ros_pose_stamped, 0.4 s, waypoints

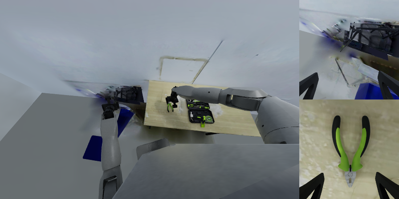R 501 -293 68, -8 2 -100, 17 99 0, 78. L 592 301 187, 77 11 -63, 1 -99 -16, 89. Base. Head -15 62. Camera 172 41 911, 45 -12 -88, -26 -97 0
right_pose: {position: {x: 0.5008, y: -0.2931, z: 0.0676}, orientation: {x: -0.084, y: -0.996, z: -0.004, w: 0.041}}
right_gripper: {position: 0.0780}
left_pose: {position: {x: 0.5924, y: 0.3013, z: 0.1869}, orientation: {x: -0.903, y: 0.028, z: -0.423, w: 0.076}}
left_gripper: {position: 0.0890}
base: {forward: 0.0000, left: 0.0000, turn_left: 0.000}
head: {pan: -0.264, tilt: 1.078}

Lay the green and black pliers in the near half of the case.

right_pose: {position: {x: 0.4997, y: -0.2919, z: 0.0157}, orientation: {x: -0.086, y: -0.995, z: -0.006, w: 0.042}}
right_gripper: {position: 0.0796}
left_pose: {position: {x: 0.5924, y: 0.3011, z: 0.1866}, orientation: {x: -0.903, y: 0.028, z: -0.422, w: 0.076}}
left_gripper: {position: 0.0889}
